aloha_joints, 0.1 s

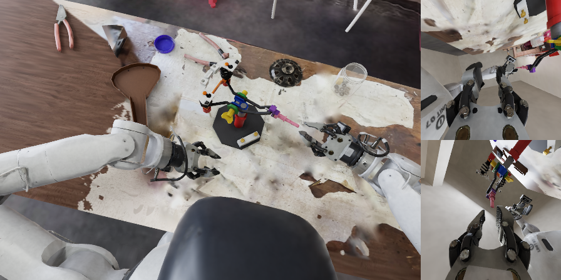R joints 14 -14 -16 -102 125 26 34, 460 -166 225, 38 92 -9, -74 24 -63, 24. L joints 146 22 -153 -130 -166 26 19, 322 50 183, 14 -79 -59, 98 2 20, 28. Camera 159 27 868, 31 7 -95, 22 -98 0
[2.540, 0.378, -2.672, -2.272, -2.905, 0.458, 0.324, 0.23, 0.245, -0.247, -0.278, -1.788, 2.187, 0.447, 0.590, 0.20]

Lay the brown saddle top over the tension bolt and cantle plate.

[2.540, 0.378, -2.672, -2.272, -2.905, 0.458, 0.324, 0.24, 0.249, -0.228, -0.278, -1.788, 2.175, 0.460, 0.606, 0.21]
